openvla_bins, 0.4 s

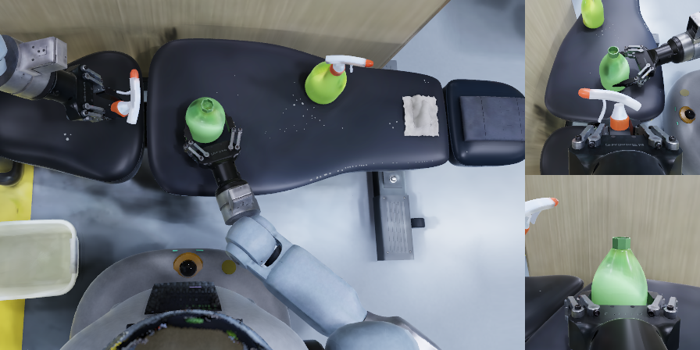R -126 -129 968, -35 -88 33, 93 -30 21, 81. L -265 -123 836, 38 13 92, 7 98 -16, 30. Camera 986, 16 -19 -97

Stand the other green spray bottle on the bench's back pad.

127 129 132 128 128 128 99 161 127 123 145 155 79 0
